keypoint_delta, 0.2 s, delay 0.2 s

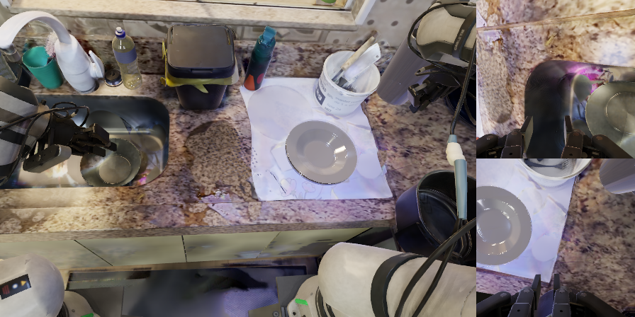R 501 559 465, 10 99 3, 94 -10 31, 19. L -266 755 407, 59 80 12, -79 60 -9, 41. Camera 844, 10 88 47, 99 -11 0

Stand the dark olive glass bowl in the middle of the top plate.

R500500500504499501496500498 L430517502495501490491510492
